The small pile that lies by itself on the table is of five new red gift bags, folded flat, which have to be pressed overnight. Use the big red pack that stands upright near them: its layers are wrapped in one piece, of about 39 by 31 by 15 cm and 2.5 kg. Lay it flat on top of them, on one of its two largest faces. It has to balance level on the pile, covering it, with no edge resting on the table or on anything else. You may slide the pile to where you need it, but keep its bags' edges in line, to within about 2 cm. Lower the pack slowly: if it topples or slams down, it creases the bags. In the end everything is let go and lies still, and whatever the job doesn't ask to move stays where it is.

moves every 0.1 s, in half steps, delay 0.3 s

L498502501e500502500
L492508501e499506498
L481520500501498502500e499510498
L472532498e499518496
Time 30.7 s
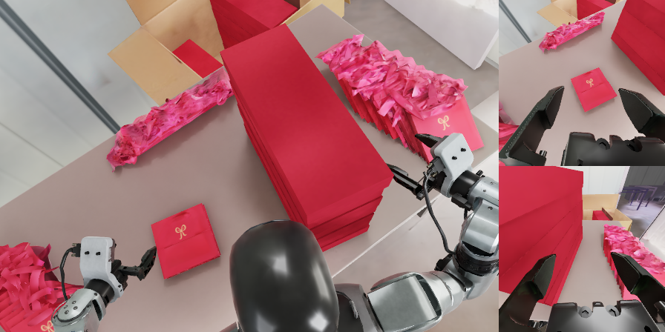C562 R545656330438527574577502563082e567674275 L415661291511563577599498488082e425641216

L467546496e501524496
L467560496497502505500e499528496
L472574492495504506500e499530496
L482584491494510506500e499534498
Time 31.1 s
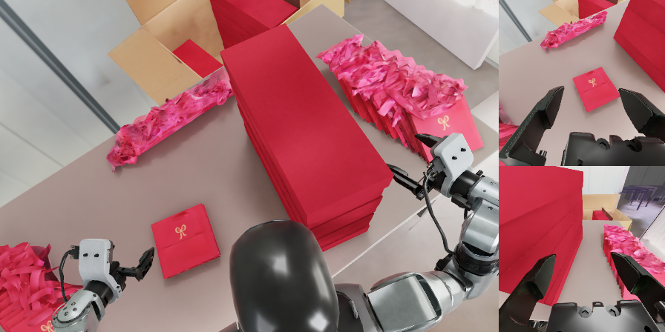C562 R545656330438527574577502563082e567674275 L411666291510562578599498489082e425644215

L494592489491516505500e500536500
L507596489489522504500e499534504
L522596489487526504500e499534504
L532592488487528504500e500532506
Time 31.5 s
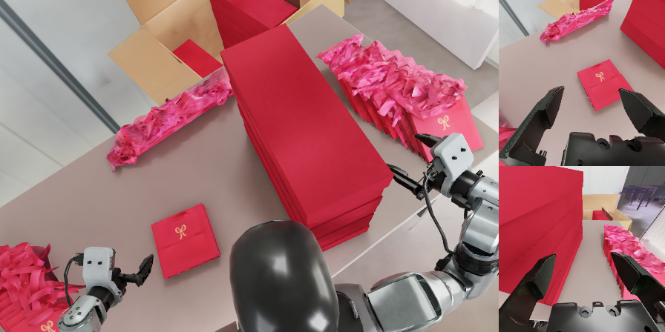C562 R545656330438527574577502563082e567674275 L408678290511563577599500485082e425649215

L538584488486530502500e500530506
L538572488488528502500e500524506
L534556489490524501500e500518506
L527536492494518502500e501510502
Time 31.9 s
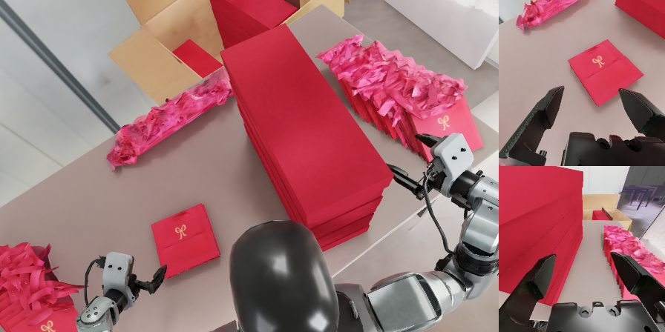C562 R545656330438527574577502563082e567674275 L412693288521567571596500471082e425655216

L516516497496510501500e501504502
L508506499
L506500500
L506500498
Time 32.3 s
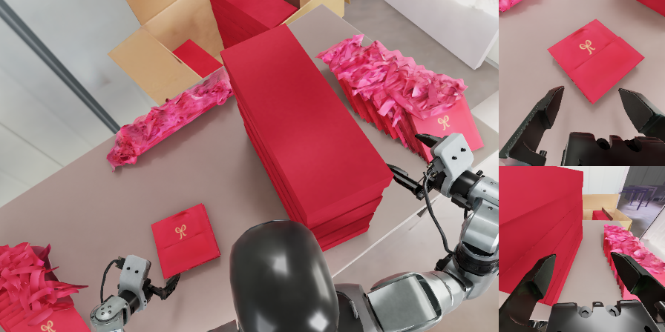C562 R545656330438527574577502563082e567674275 L416700287528570565593499462082e425657216

L504500501
L505498503
hold
hold
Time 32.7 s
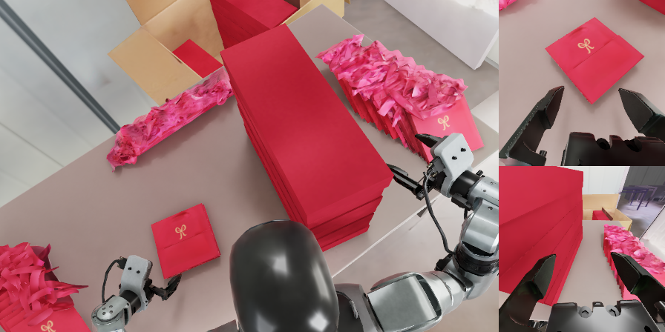C562 R545656330438527574577502563082e567674275 L416700287528570565592499462082e425658216

hold
hold
hold
L502520499
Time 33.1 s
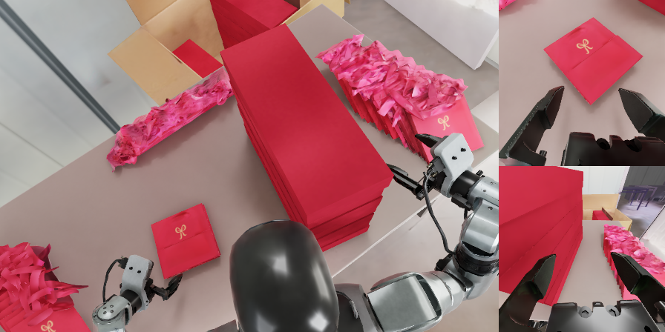C562 R545656330438527574577502563082e567674275 L416700287528571565592499461082e425658217

L503540497500502500500
L501550497
L499550496
L501538497
L502532499
L504520505
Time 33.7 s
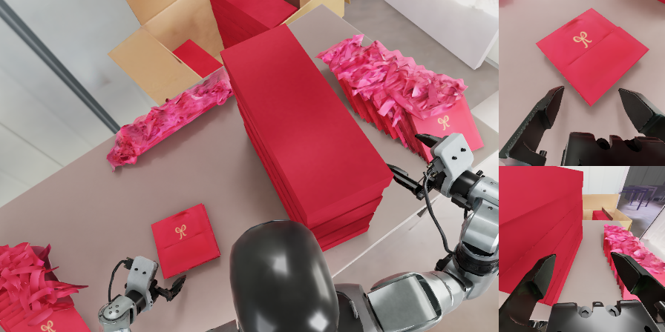C562 R545656330438527574577502563082e567674275 L417706287530571564591499459082e425660217

L506512511
L517510520
L526510528497494499500
L532510530496494499500
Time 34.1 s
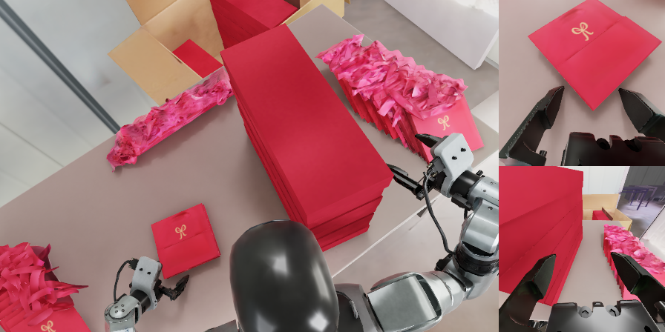C562 R545656330438527574577502563082e567674275 L417709288530570565591500459082e425662219

L538510528495492497500
L541512525495494497500
L541512525494494495500
L543512524494494495500
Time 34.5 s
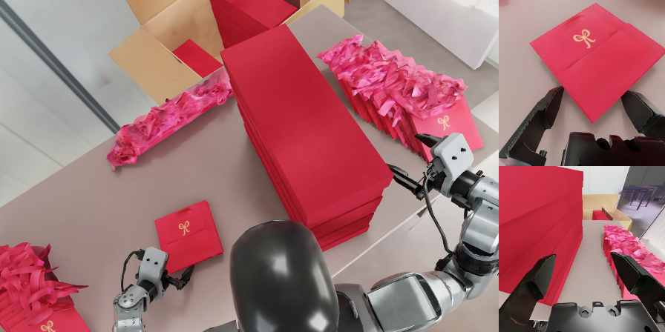C562 R545656330438527574577502563082e567674275 L421709295527570567592502461082e424664222

L543514524494494495500
L545512523495494497500
L547514523494494495500
L546514519494496495500
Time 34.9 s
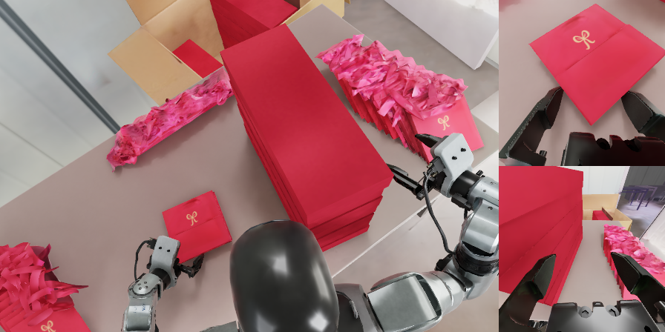C562 R545656330438527574577502563082e567674275 L427709301523570568594503465082e423666226

L540514514494496495500
L535514510492498496500
L526514502492498496500
L523514499494500495500
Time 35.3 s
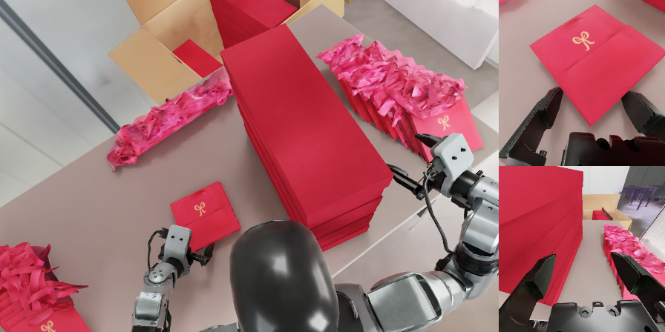C562 R545656330438527574577502563082e567674275 L433709307521569569595503469082e423670230

L523512499494500495500
L524512503494500495500
L524512503494500495500
L524512503494500495500
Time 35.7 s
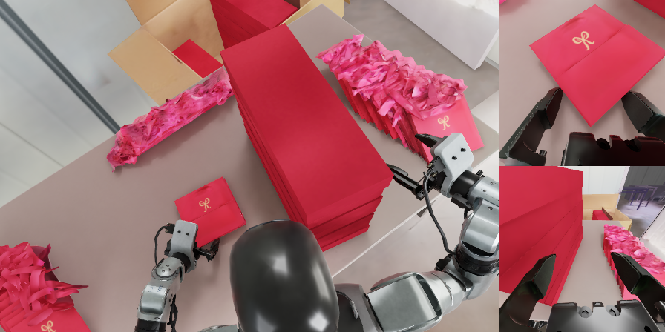C562 R545656330438527574577502563082e567674275 L435709309520569569595503470082e423672233

L523512501494500495500
L520512496494500495500
L515512493495502497500
L512512492495502497500
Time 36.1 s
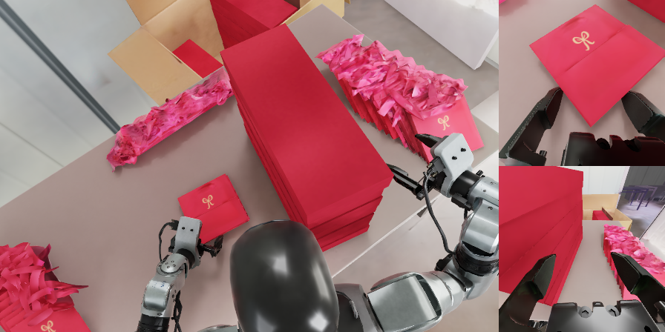C562 R545656330438527574577502563082e567674275 L437709311519569569596502471082e423673235

L512512492495502497500
L512512492495502497500
L512512492495502497500
L510512493495502497500
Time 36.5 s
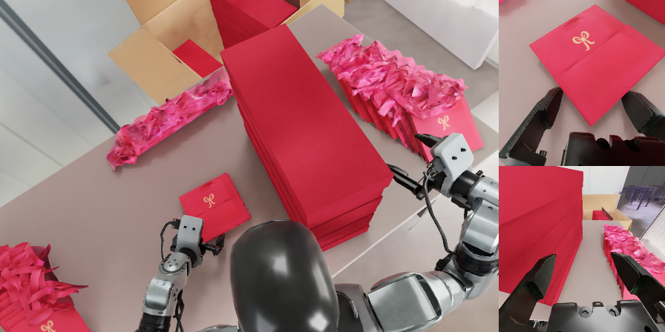C562 R545656330438527574577502563082e567674275 L438709311519569570596502471082e424674236

L510512493494502495500
R496492508504494501491 L510488478506510494500
R492484515508486504491 L509466463521518493500
R486476523512478505482 L513440462534524494500
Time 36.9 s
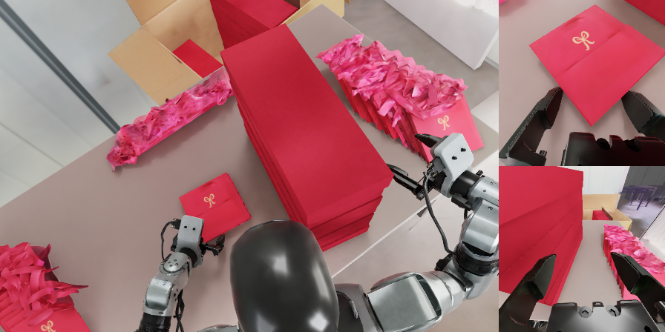C562 R545656330438527574577502563082e567674275 L438709311519569570596503471082e424673233

R485472526514474504487 L514420477545526496500
R481470527516472503480e508482512 L523410486549526497495
R479470528516472505486e510478512 L529416480547526496495
R474468525518472505480 L538418480547526496487
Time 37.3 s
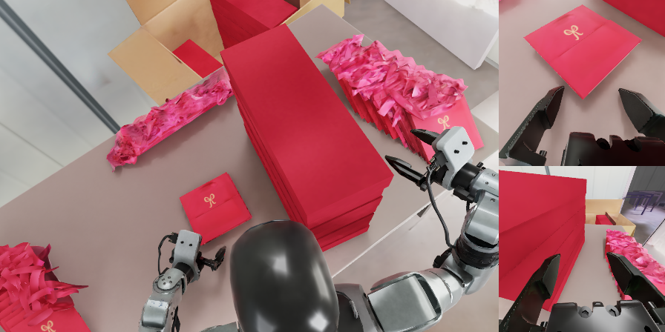C562 R544652333431521569571501570062e567672277 L440704303531560574592500461082e426670224

R474468525517474507487 L541422478545526496490
R475470521516474505483 L546428479545526496484
R476472518516474505489 L550432480542526495489
R476474516516476503484e506476513 L552434479540526494484
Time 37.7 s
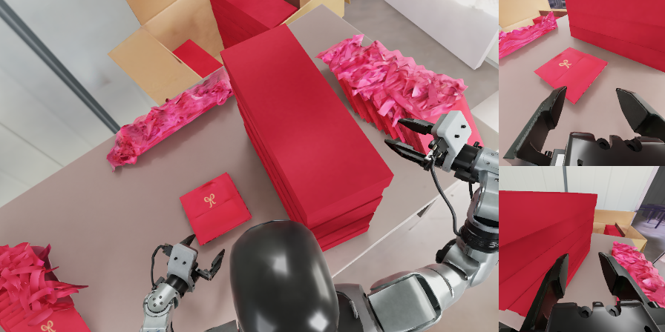C562 R540648338421513559559496580038e567669281 L445692299543539581586509450069e431669215

R477476514514478504489e507474510 L555436481540526494489
R476476510514480504487 L555436481540526494484
R478476509513482507492 L555436482539526492489
R482478508511484503494 L556436484539526492484
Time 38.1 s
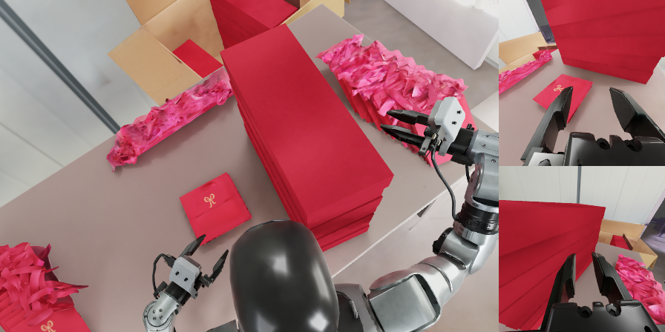C562 R537644342413508548548491587018e566667285 L453681296556519581578520441049e435671212

R485480505509486501500 L554434485539526490489
R487484504509490501500e508480504 L550434486537526490484e491514519
R489486504509492501500e510482499 L549432489537526490489e485512526
R490484501509492503494 L541434491534524489484
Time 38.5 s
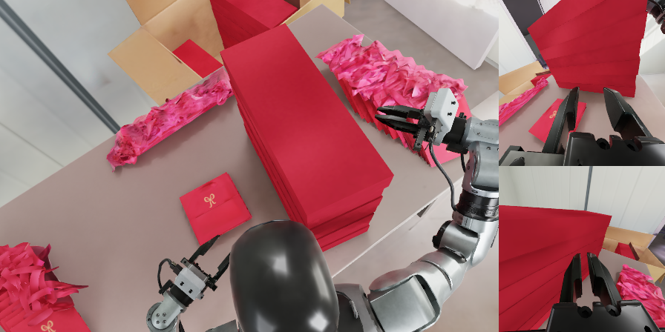C562 R534642344409503540540488591007e566664287 L461670293568499574570533436030e437674213

R492484501506494505494 L532440494530520488489
R495484497505496503500 L525452494522518491494
R497486497504496501500 L517470495513512494500
R497486497506498500500 L515474495511510494490
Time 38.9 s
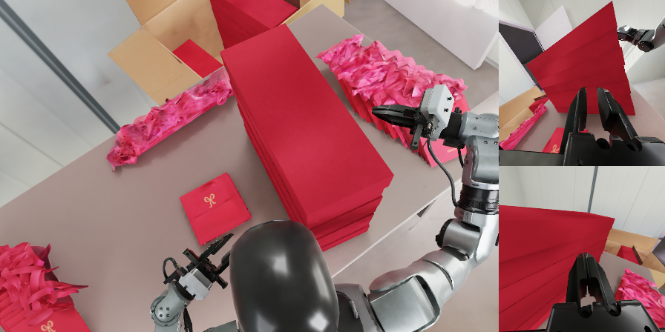C562 R532641345407501537537487592000e567662288 L468659293577483562562545436011e435677218

R497486497506498500500e510486493 L513476496510510493490
R497486497506498500500e512486490 L511474496512510492500
R496490495 L510478497508508493500
R498494501 L506482498506508494500e487494512
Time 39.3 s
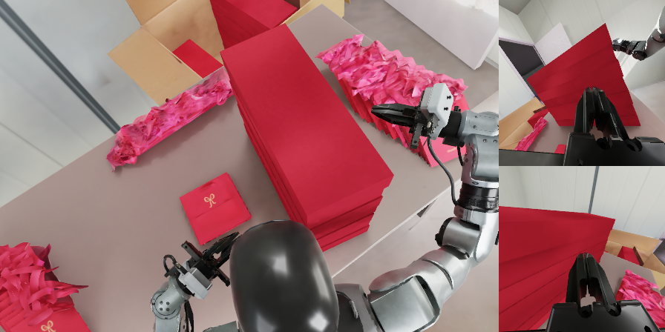C562 R532641345407502537536486592000e567661288 L470654293580477556559549436000e433678221

L508484498507508496500e487492511
L506484498506506494500
L504482499506506494500
Re510490491 L504486499505504494500
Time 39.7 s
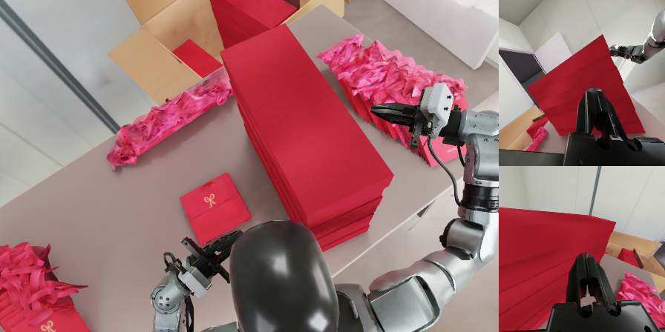C562 R532640344407501536535485592000e568660287 L471651292582474551556552436000e432679224

Re510492491 L504492499503504495500
hold
hold
hold
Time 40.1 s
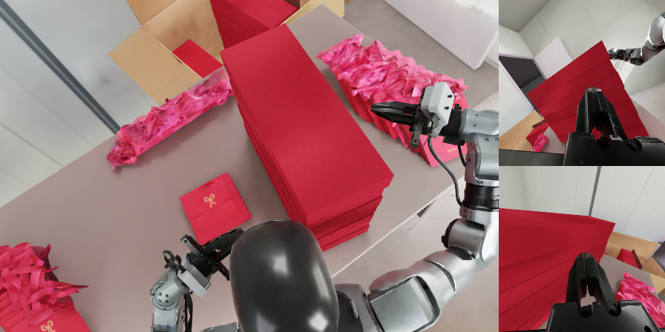C562 R532640344407501536535484592000e569659287 L472649292583471549556554437000e430678226

hold
hold
hold
hold
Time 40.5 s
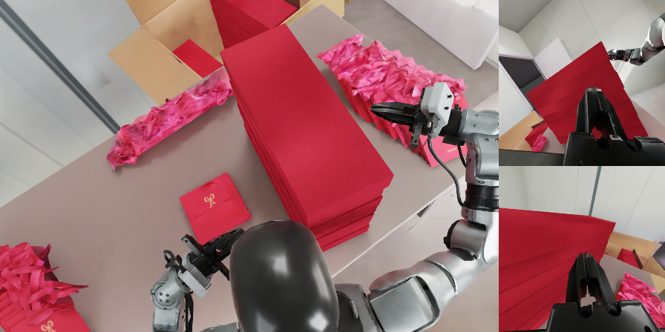C562 R532640344407501536535484592000e569659286 L472649292583471548556554437000e430678226

hold
hold
R478502484
R456502468 L499500498
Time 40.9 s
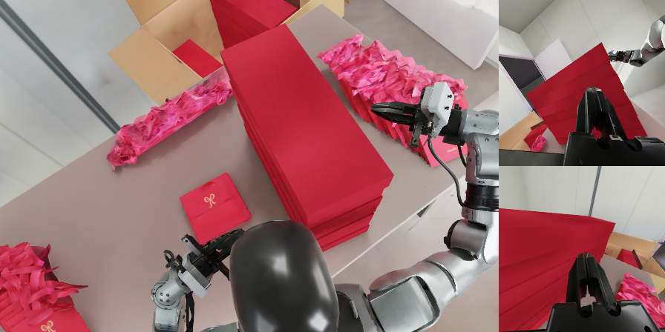C562 R532639344407500536535484592000e569659286 L472649292583470548556553436000e431679226

R446496463
R453490471 L499500496
R462486480 L501500496
R465486484501498502500 L501500496
R460482481501496502500 L503500495
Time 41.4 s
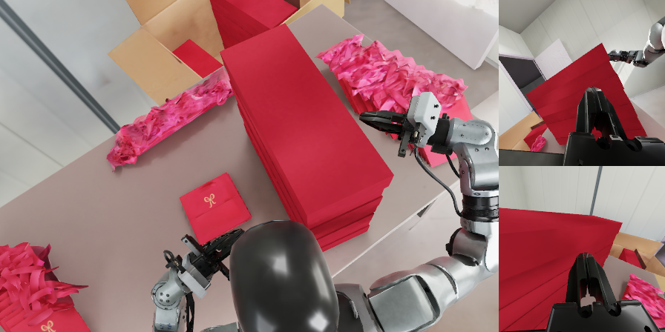C562 R525640340407501536535484592000e570661284 L472649292582469548556553436000e431679226

R456478480501494502500 L503500495
R447472473500490500500 L503500495e492490496
R439466465500486500500 L503500497e491488497
R434468464500486500500
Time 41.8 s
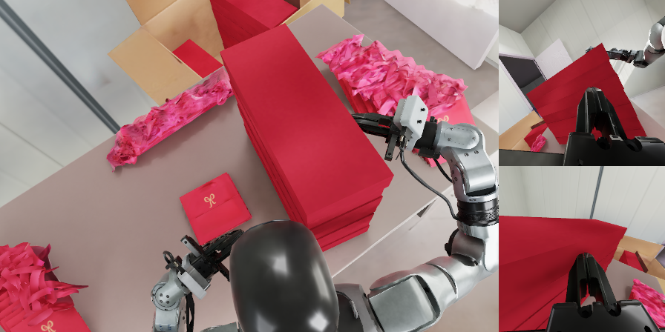C562 R518637338407500537536485592000e569660285 L472649292582469548557553437000e430678225

R432474463503484501500
R432482463502486499500
R434486464500486500500
R437492467498488501500
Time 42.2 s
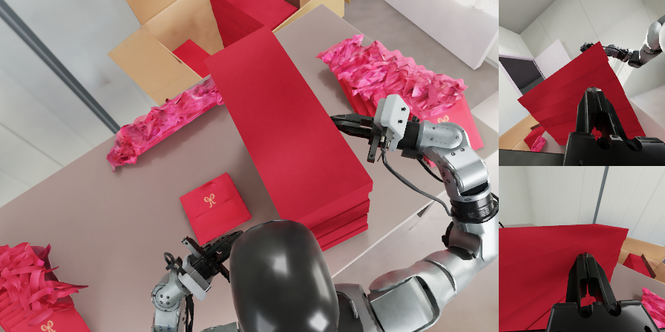C562 R509632334405500532532485594000e568658288 L472648291583469547556553436000e430677225

R442496468498488501500
R450500474497490499500 L497502499
R455502477497490499500 L495502497
R460504481497492499500e476504522 L487506493496496501500
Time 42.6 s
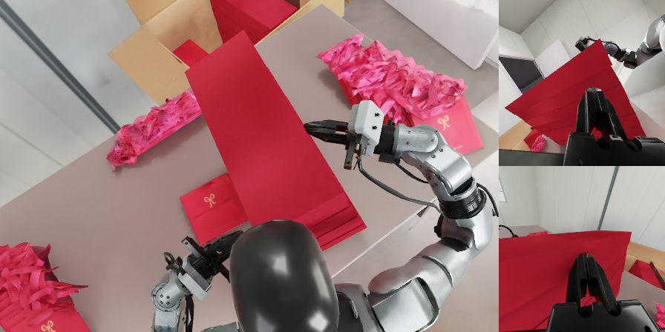C562 R499629329404499527527483595000e565657292 L472648291582469548556553437000e430677225

R465504484497492499500 L482508491496494501500
R468506485497494499500 L480510490496492501500
R469506489 L480506490499492503500e503482476
R469504489498496501500 L475510489496490501500e504480472
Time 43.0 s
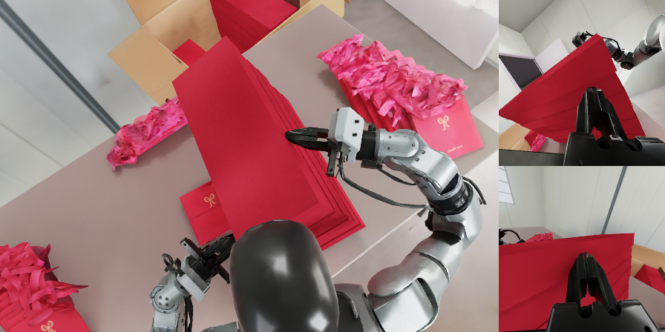C562 R491628325402499522521484596000e562657296 L471650291581471550558551436000e430676223

R469502489 L473510488496490501500
R474502491 L469512487496488501500
R479502494499498498500 L469514487496488501500
R517508501499500498516 L465518484494486502500
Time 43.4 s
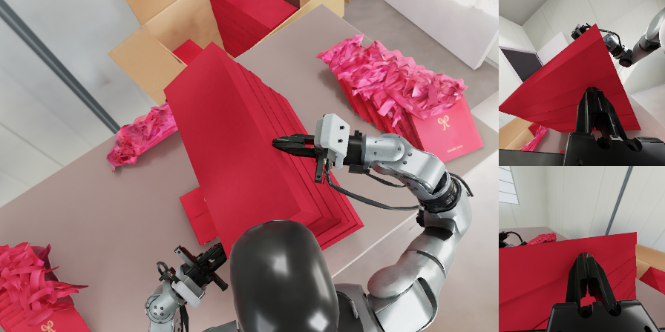C562 R486629323402500519519484597000e559657298 L467652289579473555560549437000e432673218

R553510508500504500516 L463520482494486500500
R554502510501506502512 L475514487496490501500
R557492509506508505522 L477514488498490501500
R566496510506508505520 L475516487496488501500
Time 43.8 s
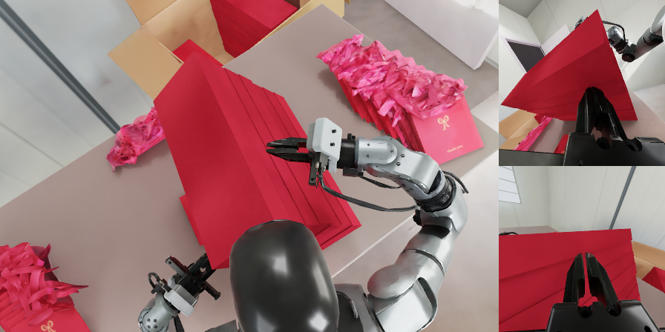C562 R488632323402503519518487597014e560657297 L461656286574477563565546440000e435671213

R569502514505510503512 L472518486496488501500
R573496512508508504519 L472522484494486502500
R578498515505510503518 L469526482492482501500
R568498516503510503511 L474522485494484500500
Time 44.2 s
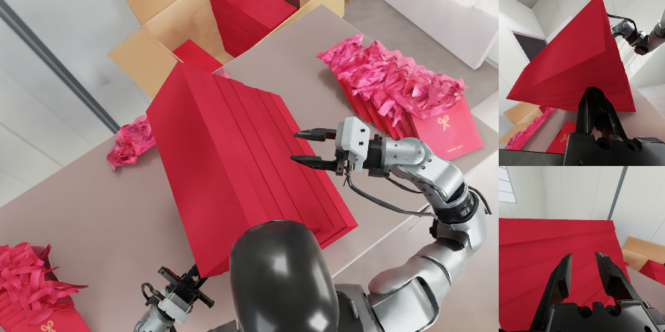C562 R498633324403502523522486597035e566660290 L456660284570480569569544443000e438670209

R566496515505510503516 L474526485492480502500
R569500514505508503514 L471530482492476502500
R570506516503510501517 L464538480488468502500
R564504515503510501510 L465538482490468503500
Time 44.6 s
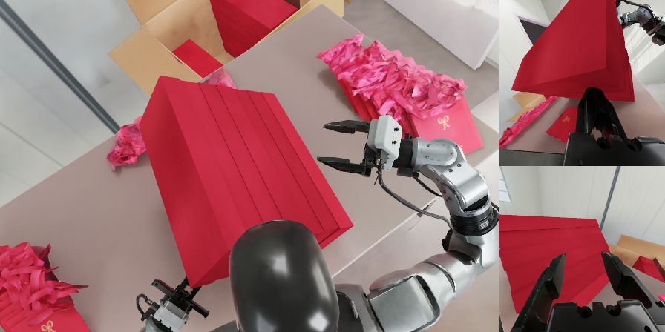C562 R510634325404501527526485595059e569662284 L451666282562486577575539446000e443669205

R547502510503508501511 L470530484494468502500
R534502508503506501506 L473524488497472503500
R523502505 L481514491501478502500
R514502506 L490500495505488503500
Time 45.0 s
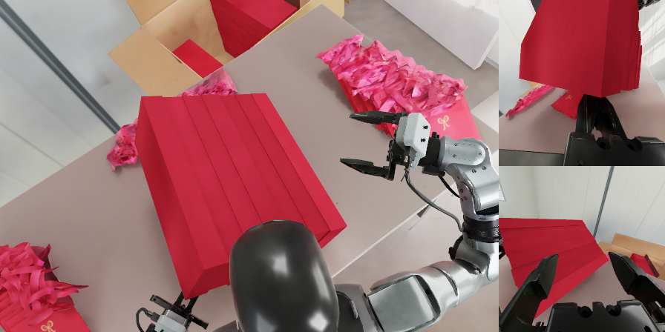C562 R520635327405500531531485594078e571662280 L445677279546497589585531457000e449668202

R510502505 L492496496507488502500
R508502504 L492494496507488502500
R508502504 L491496497507488502500
R506502505 L492494496509490501500
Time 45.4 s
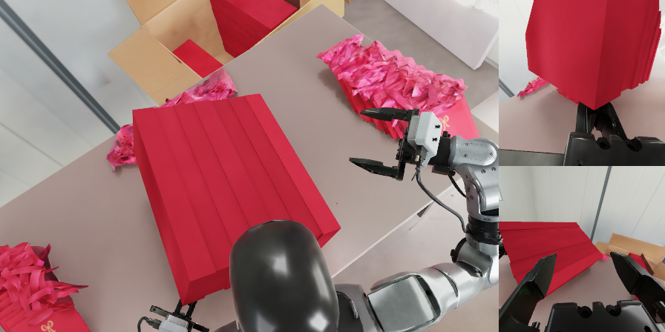C562 R522635328405500532531484594081e571663279 L442682277537501593589528464000e453669201

R506502505 L493490498509490503500
R505504503 L493488498509490503500
R505504503 L495486497510492505500
R505502503 L493488498509492503500
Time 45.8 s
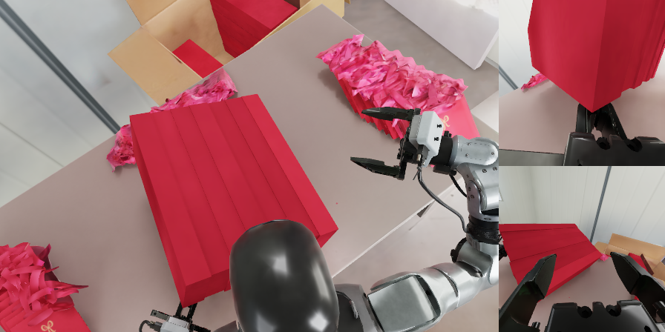C562 R523635328405499532532484594081e571663279 L440686276531503595592526469000e455669201

L496482499512494505500
L498476501512496505500
L501472502514498506500
L501472502514498506500
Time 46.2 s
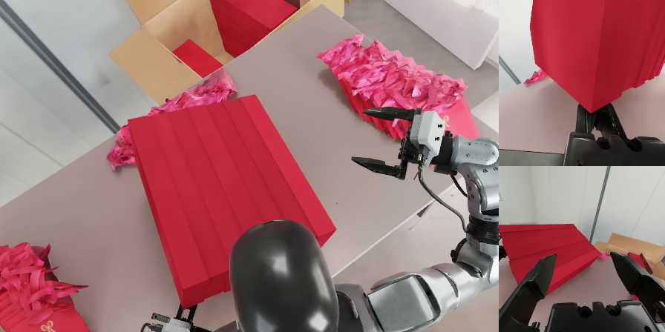C562 R523635328405500532532484593081e571663279 L439688276527505596593525473000e456670201

L501472502514498506500
L501474502512500505500
L501478502509500503500
L500482500507500502500
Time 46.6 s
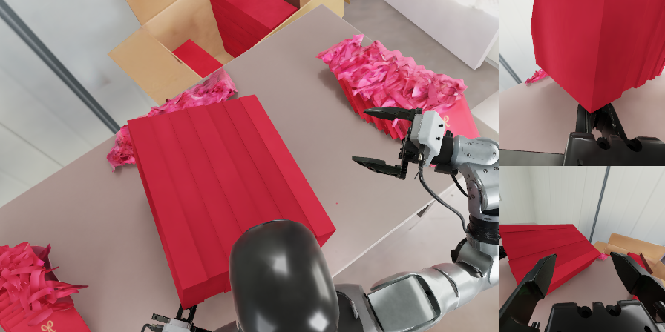C562 R523635328405500533532484593081e571663279 L439687276526503596593526474000e456670201

L498490501
L497496499
hold
hold
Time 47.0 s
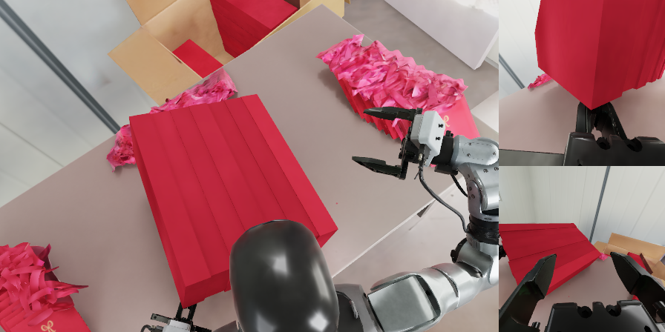C562 R524635328405500533532484593081e571663279 L440684276527500596592529474000e457670201

hold
L491520497497488497500
L481540491494476494500
L478554490491470492500
L482558491491472492500
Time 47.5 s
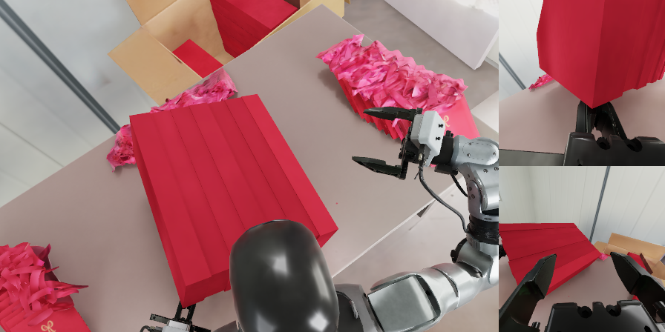C562 R524635328405500533532484593081e571663279 L439684276525499597593528476000e458671201

L489552493489484491500
L496550493484496488500
L500546494479502488500
L500546494475502487500
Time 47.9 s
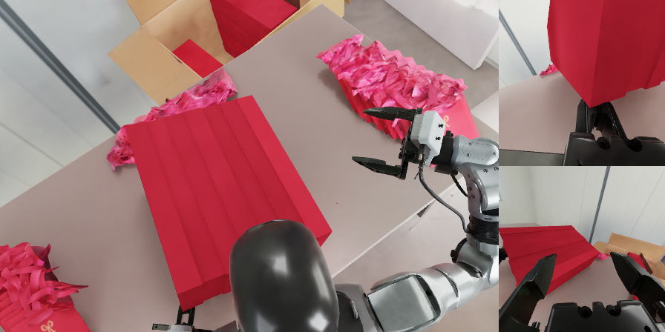C562 R524635328405500533532484593081e571663279 L434693274507503600597523493000e462673202

L503542491473500488500
L503542491471500488500
L507540487471500488500
L508540485471502488500
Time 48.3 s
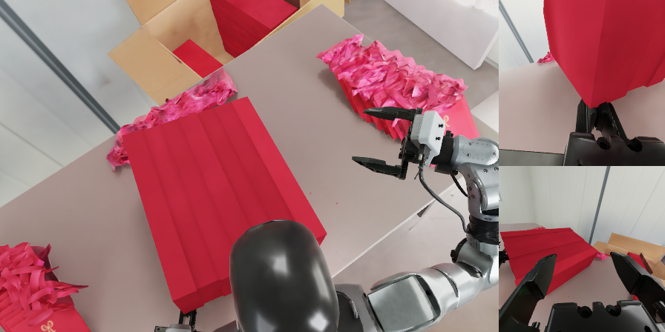C562 R524635328405500533532484593081e571663279 L434699273507513599598515491000e461672201

L510538480471500488500
L514540477469500487500
L517536474472500486500
L519532473479502486500
